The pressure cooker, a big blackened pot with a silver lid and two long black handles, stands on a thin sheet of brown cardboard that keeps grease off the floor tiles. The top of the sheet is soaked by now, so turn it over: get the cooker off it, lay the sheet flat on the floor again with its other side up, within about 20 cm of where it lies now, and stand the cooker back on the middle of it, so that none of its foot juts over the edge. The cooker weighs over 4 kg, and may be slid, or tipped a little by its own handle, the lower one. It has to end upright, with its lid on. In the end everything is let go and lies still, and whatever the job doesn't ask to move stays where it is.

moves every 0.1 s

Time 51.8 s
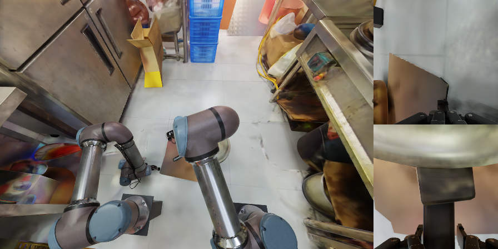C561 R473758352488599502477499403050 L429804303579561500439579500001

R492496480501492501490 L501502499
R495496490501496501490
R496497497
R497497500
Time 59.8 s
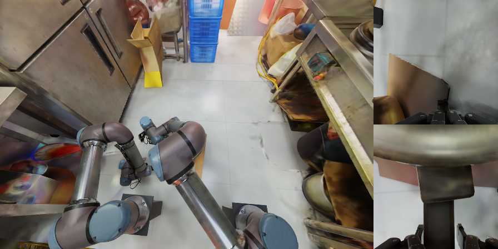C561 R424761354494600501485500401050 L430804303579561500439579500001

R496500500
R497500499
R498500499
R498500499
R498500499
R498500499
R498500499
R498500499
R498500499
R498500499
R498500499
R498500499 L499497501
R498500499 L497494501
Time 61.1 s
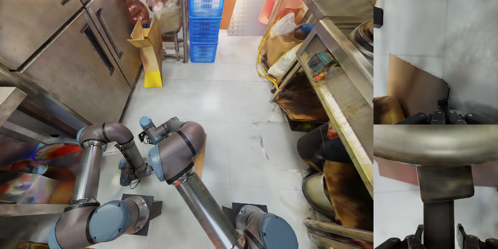C561 R423761354494600501485500401050 L430804303579561500439579500001

R498501499 L492486502500500500514
R497503499 L487478503
R496506500500500499490 L481468504500500500526
R495509500 L477460504500500500526
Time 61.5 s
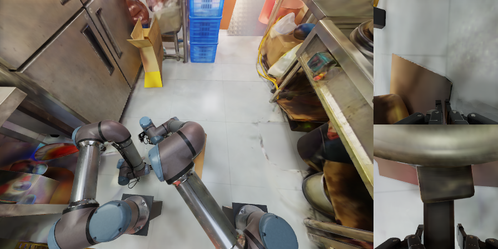C561 R423762354494600501485500401050 L427800304579561500439579500011

R495511500499500497490 L473453505500500500540
R495512500499500497490 L471448505500500500540
R496511500499500497490 L474454504500500500540
R496510499500500497490 L478460503500500500540
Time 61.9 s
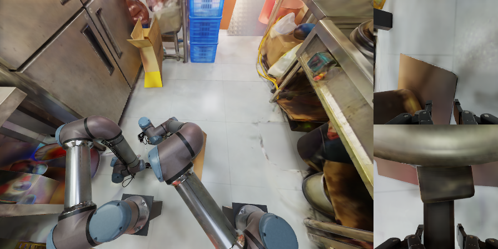C561 R422764354496600500485500401050 L420789305579561500439579500040

R497507499500500498527 L485473502500500500537
R498505499500500498527 L490483501500500500523
R499504499500500499527 L494490501500500500514
R500502499500500499527 L497495500500500500507
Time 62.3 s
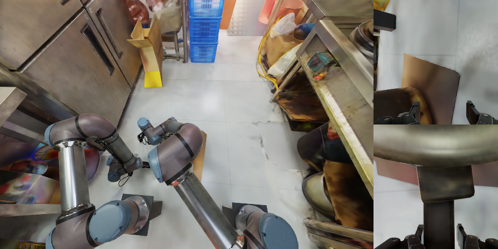C561 R421765354497600500485500401057 L418784305579561500439579500069

R500502499500500500526 L498497500
R502503497499500500512
R501504497
R501503497
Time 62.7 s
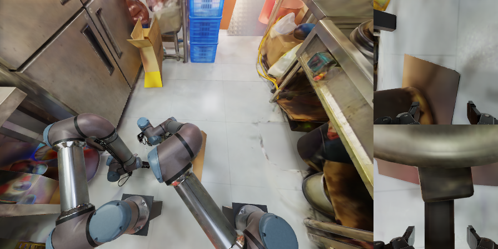C561 R421765354497600501485500401076 L417783305579561500439579500070

R501503498
R502503498
R502502499
hold
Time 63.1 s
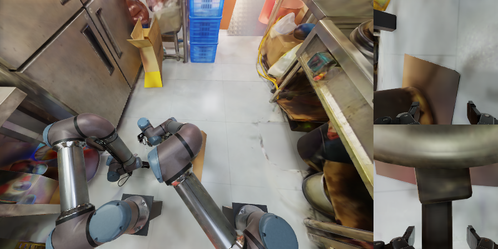C561 R421766354497600500485499401076 L417783305579561500439579500070

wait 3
R499494501
R499490501
R499478501
R498466502
R497452502
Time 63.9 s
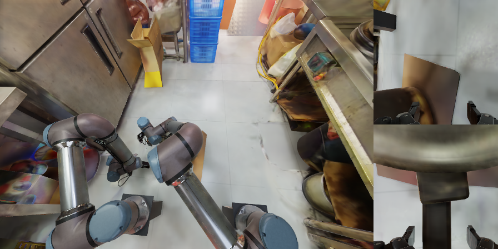C561 R422762354497600500485499401076 L417783305579561500439579500070

R496441502
R494429502501500500506
R491419502501500500506
R490415501501500500510
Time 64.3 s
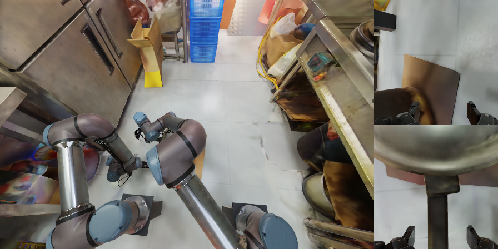C561 R421747354497600500485499401078 L417783305579561500439579500070

R488414501500500500510
R490427500500500500508
R491439500500500500505
R493457501
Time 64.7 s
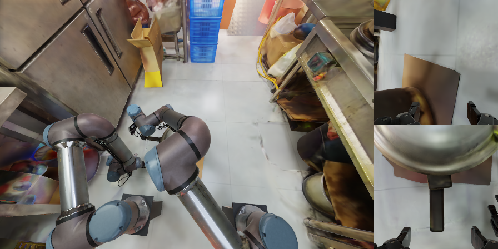C561 R419730354498600500485499401087 L417783305579561500439579500070

R495472500
R496483500
R497489500
R497493500
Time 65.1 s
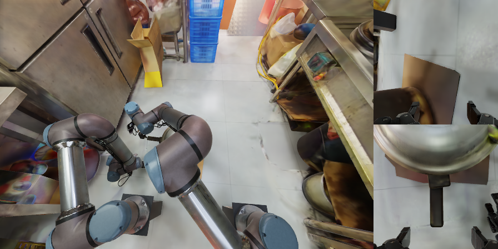C561 R419726355498600500485499401088 L417783305579561500439579500070

R497494500
R497495500
R498497500
R498498500
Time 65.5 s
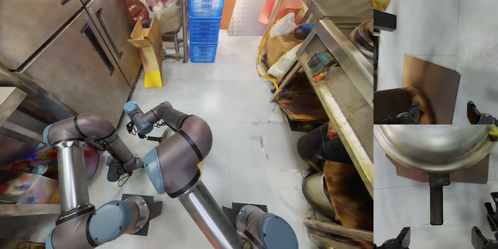C561 R418724355497600500485500401088 L417783305579561500439579500070

hold
hold
hold
hold
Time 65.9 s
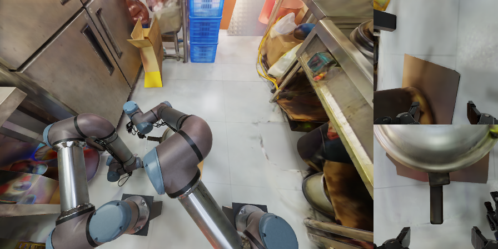C561 R417724355497600500485500401088 L417783305579561500439579500070

R501502500
R501502500
R501502500
hold
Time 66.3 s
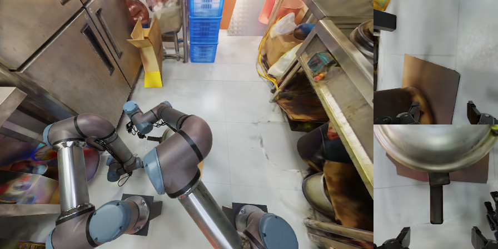C561 R417724355497600500485500401088 L417783305579561500439579500070

hold
hold
hold
hold
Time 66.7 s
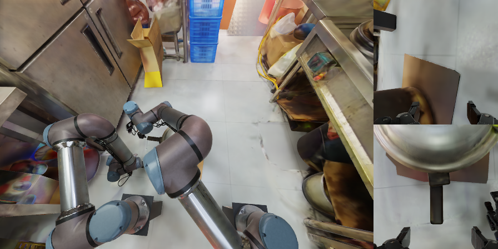C561 R417724355497600500485500401088 L417783305579561500439579500070

hold
hold
hold
hold
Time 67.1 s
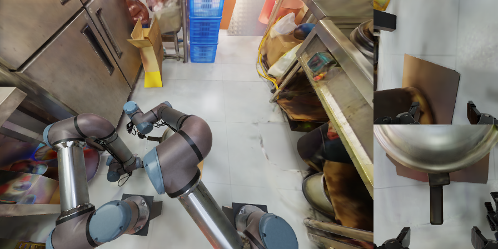C561 R418724355497600500485500401088 L417783305579561500439579500070

hold
hold
hold
hold
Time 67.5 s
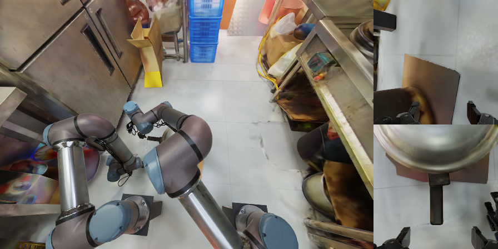C561 R418724355497600500485500401088 L417783305579561500439579500070

hold
hold
hold
hold
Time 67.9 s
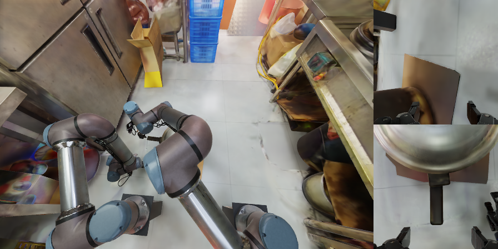C561 R418724355497600500485500401088 L417783305579561500439579500070

hold
hold
hold
hold
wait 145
done
